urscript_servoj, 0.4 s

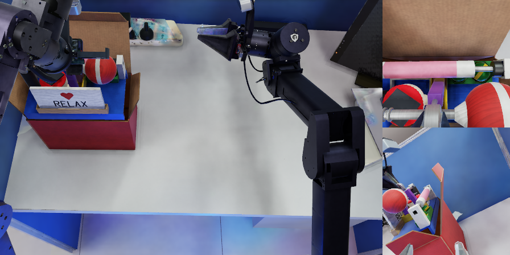R joints 9 140 104 63 -77 57, 522 -61 245, 6 99 12, 86 1 -51, 36. L joints -20 111 136 -88 -10 -17, 407 198 297, 46 0 -89, 1 -100 0, 12. Camera 6 4 868, 43 -5 -90, -1 -100 5
servoj([0.1497, 2.4428, 1.8198, 1.1009, -1.3392, 0.9992]) # right
rq_move(152) # right
servoj([-0.3543, 1.9418, 2.3658, -1.5383, -0.1805, -0.3031]) # left
rq_move(221) # left

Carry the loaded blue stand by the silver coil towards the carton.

rq_move(149) # right
servoj([-0.3562, 1.8003, 1.9775, -1.2617, -0.1913, -0.2900]) # left
rq_move(255) # left
